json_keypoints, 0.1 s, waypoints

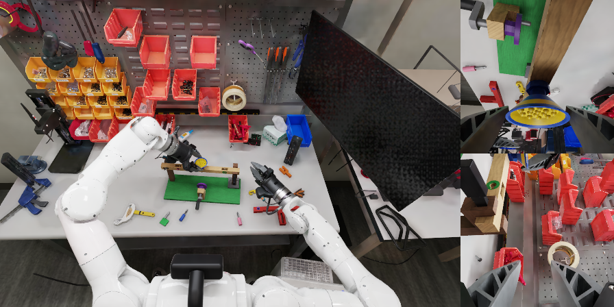R 511 -186 221, 78 62 0, 2 -3 100, 31. L 531 40 206, 10 -64 -77, 99 16 0, 58. Camera -81 -61 1046, 62 -2 -78, 0 -100 3
{"right": {"points": [417.2, -261.0, 220.8, 510.6, -185.7, 195.2, 511.8, -187.2, 246.3]}, "left": {"points": [518.3, 116.0, 298.2, 569.0, 45.8, 206.5, 492.4, 33.7, 206.2]}}

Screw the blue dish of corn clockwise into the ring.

{"right": {"points": [417.1, -260.9, 220.8, 510.7, -185.9, 195.2, 511.9, -187.2, 246.1]}, "left": {"points": [538.2, 118.2, 296.4, 570.0, 38.6, 204.7, 496.3, 43.7, 204.5]}}
